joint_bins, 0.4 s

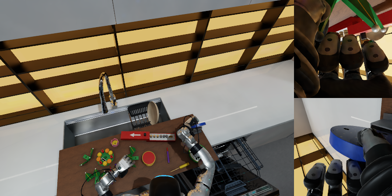R joints -76 -43 57 20 -74 10 74, 420 -242 152, -7 -71 -71, -100 5 5, 23, tips 14 -91 142, 10 -124 143, 12 -90 92, 28 -90 92, 44 -95 87. L joints 6 24 42 -13 28 -78 -45, 215 170 61, 37 -25 -89, 56 -70 44, 4, tips -4 104 130, -7 119 129, 0 97 84, 14 99 85, 28 102 82. Camera -56 61 1038, 63 1 -78, 1 -100 -1

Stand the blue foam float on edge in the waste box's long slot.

113 143 132 164 136 102 123 0 128 128 128 128 128 128 128 128 128 128 128 128 128 128 128 128 128 128 128 128 128 128 0 128 128 128 128 128 128 128 128 128 128 128 128 128 128 128
